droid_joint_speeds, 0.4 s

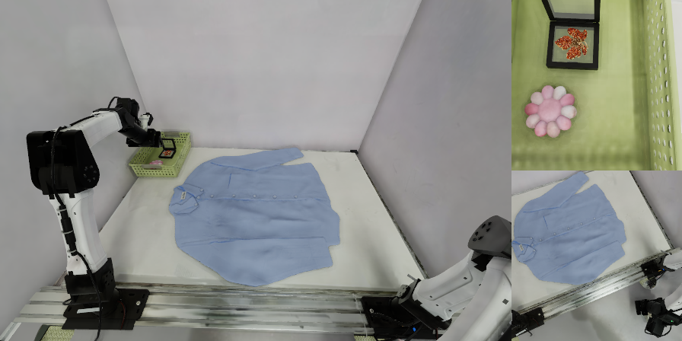R joints 133 93 50 -51 -1 -31, -168 -225 17, 3 -3 -100, -27 -96 2, 93. L joints 6 119 108 -42 5 3, 543 452 161, 60 0 -80, 1 -100 1, 74. Camera -172 4 652, 75 1 -66, 2 -100 2

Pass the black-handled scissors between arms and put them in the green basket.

[0.00, 0.01, -0.03, 0.05, 0.00, 0.00, 0.01, 0.02, 0.09, 0.02, -0.01, 0.01, 0.00, 0.20]
